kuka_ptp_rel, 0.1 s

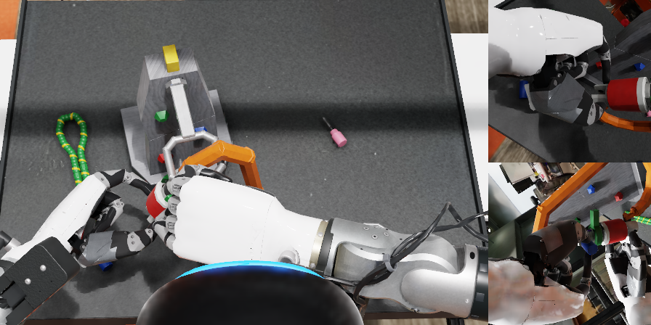R joints -57 -64 69 -39 -73 3 2, 258 51 200, 60 38 -71, -19 93 33, 14, tips 5 87 180, -5 118 177, -14 82 116, -32 84 115, -51 89 116. L joints 2 66 -24 -16 -29 -2 4, 278 90 128, 18 -92 -33, -98 -21 3, 29, tips -3 -80 182, -12 -125 180, -21 -81 116, -38 -83 114, -56 -87 113. Camera 2 17 861, 42 -3 -91, -1 -100 3

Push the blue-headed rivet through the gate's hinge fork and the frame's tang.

R: PTP_REL {A1 0.22, A2 -0.05, A3 -0.13, A4 -0.09, A5 -0.08, A6 0.06, A7 -0.06}
R: GRIP(0.0)
L: GRIP(0.0)
